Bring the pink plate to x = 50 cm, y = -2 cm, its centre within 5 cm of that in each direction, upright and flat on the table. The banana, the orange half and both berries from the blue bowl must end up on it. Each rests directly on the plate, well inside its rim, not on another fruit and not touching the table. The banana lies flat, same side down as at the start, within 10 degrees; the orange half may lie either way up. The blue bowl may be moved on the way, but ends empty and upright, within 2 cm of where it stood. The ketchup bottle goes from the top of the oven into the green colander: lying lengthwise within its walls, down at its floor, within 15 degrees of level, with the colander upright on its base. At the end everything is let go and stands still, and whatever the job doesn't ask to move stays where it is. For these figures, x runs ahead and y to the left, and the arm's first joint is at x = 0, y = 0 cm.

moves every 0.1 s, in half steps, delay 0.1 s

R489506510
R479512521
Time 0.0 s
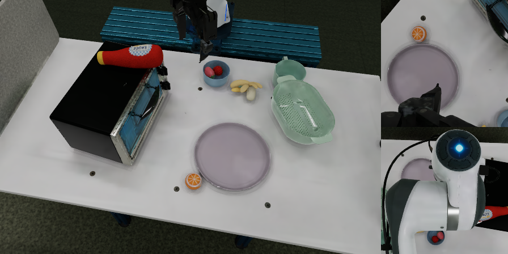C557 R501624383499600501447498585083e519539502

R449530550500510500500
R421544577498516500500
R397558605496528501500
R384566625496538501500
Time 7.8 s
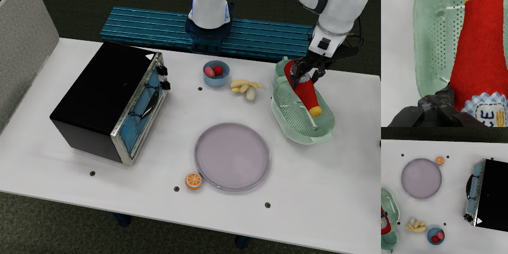C557 R598692414500600505403502475057e539546489

R502488459490496502490
R498480462488496502490
R496478464488496502490
R495480466490496502490
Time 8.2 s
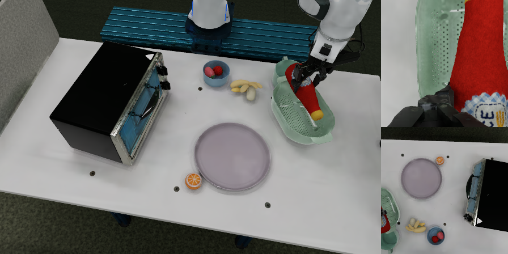C557 R600694412501600504403502474057e540548486

R494482473492498501490
R493486483494500501490
R495490491
R496494499
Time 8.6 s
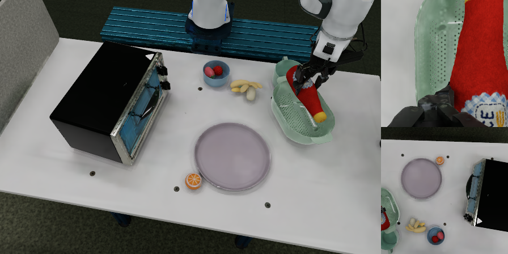C557 R600693408500600501404501473057e540548486

R496496503
R497498505
R497500507
R497502507
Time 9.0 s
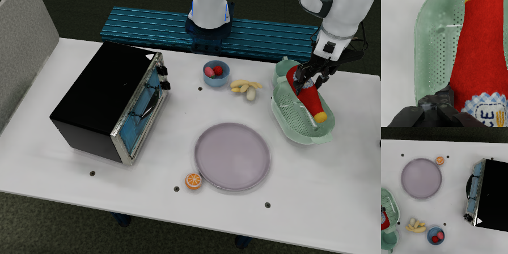C557 R599692407500600500404500473057e540548486

R497502507
R499502504
hold
hold
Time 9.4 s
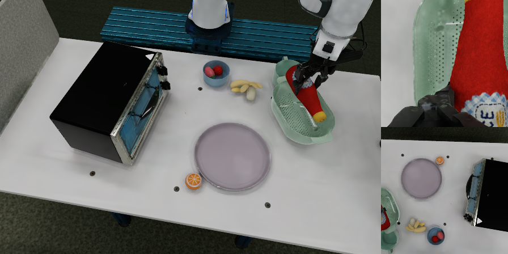C557 R599692408500600500404500473057e540548486

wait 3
R505510491
R507520483
R512554476
R517586469500502500490
R518612473
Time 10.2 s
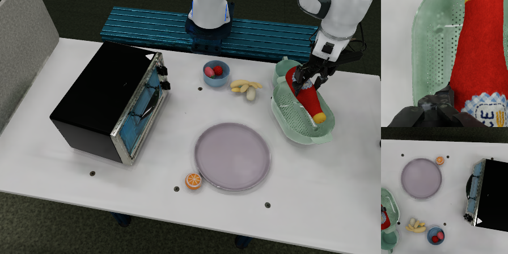C557 R599694407500600499404500474057e540549485

R517626479
R514612484
R512590486
R512566486
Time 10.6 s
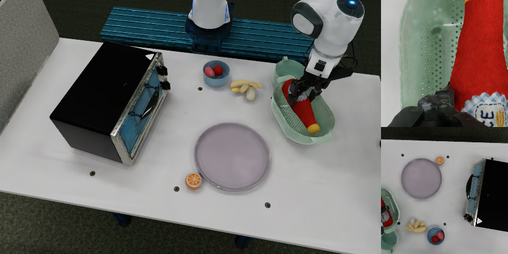C557 R599709406500600499403500474057e543555477

R510550488
R508540489
R507536491
R505528493
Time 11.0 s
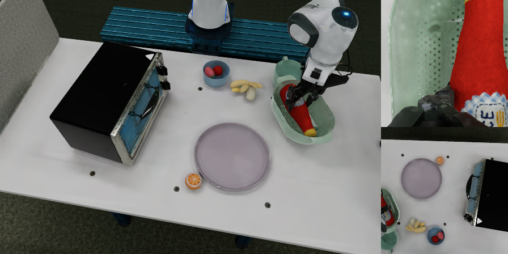C557 R599716407500600500403500474057e545558473

R503522495
R504518497
R504514497
R502514498
